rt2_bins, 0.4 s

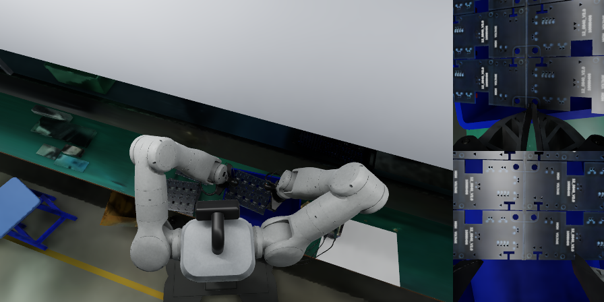R 242 -247 174, 8 18 -98, 90 -43 0, 82. L 327 -57 172, 16 -29 -94, -88 40 -27, 5. Camera -125 -15 1321, 48 -2 -88, -3 -100 1

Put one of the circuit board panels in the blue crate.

0 121 113 118 128 128 128 0 121 113 118 128 127 128 244
